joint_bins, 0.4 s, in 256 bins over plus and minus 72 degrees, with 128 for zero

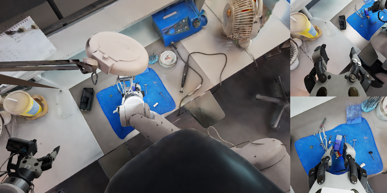R joints -70 -97 61 -99 -120 48 85, 466 -108 49, 58 -26 -77, -40 -92 1, 28. L joints 116 -15 -116 -122 16 -19 -36, 401 280 192, 56 -52 -64, -68 -73 0, 71. Camera 189 -2 935, 24 -15 -96, -53 -85 0

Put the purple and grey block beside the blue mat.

128 126 129 129 127 127 127 60 128 128 128 128 128 128 128 152
